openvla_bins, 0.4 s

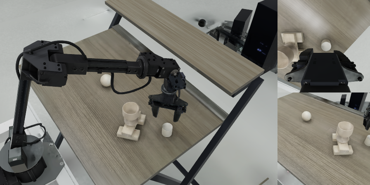R 74 58 744, 0 70 71, 96 20 -20, 48. Camera 657, 0 -70 -72

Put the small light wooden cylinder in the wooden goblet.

133 136 136 129 128 129 215
